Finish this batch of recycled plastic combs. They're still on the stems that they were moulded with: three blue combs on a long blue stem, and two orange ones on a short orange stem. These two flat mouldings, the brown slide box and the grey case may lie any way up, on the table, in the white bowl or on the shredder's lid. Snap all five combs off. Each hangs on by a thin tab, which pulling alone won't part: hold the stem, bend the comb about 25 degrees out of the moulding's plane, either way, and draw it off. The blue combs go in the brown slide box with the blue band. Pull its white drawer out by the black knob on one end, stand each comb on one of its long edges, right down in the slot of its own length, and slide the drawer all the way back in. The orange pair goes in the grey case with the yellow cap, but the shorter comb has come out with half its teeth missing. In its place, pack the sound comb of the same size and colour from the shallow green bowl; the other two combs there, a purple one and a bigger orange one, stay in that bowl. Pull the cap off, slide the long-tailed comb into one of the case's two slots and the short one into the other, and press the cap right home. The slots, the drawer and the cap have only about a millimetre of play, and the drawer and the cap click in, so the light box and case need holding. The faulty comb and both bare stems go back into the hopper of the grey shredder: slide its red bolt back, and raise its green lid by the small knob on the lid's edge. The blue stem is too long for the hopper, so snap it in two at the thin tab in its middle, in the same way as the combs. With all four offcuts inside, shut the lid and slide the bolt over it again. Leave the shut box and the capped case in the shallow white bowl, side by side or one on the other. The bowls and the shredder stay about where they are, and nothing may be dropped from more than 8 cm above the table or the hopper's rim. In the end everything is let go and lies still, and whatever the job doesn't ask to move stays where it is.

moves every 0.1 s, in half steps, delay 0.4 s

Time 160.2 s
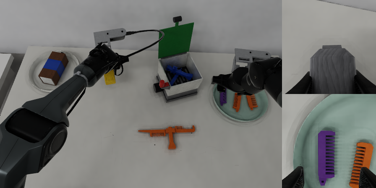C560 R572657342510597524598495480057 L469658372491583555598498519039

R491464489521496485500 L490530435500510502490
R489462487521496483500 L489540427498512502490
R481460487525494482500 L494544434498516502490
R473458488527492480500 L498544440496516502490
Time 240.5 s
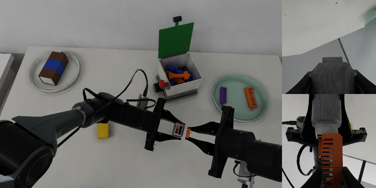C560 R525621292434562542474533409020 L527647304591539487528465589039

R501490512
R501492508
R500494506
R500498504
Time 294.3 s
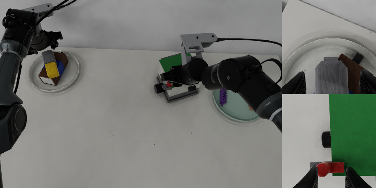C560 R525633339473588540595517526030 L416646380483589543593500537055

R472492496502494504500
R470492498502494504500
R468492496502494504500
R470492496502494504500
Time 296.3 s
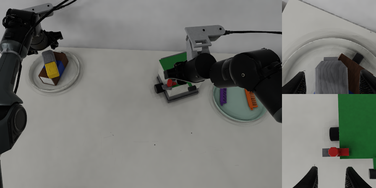C560 R524624334472587540594518528030 L416646380483589543593500537055

hold
hold
hold
hold
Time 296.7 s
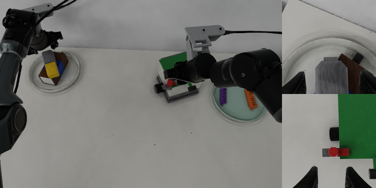C560 R524624334472587540594518528030 L416646380483589543593500537055

done
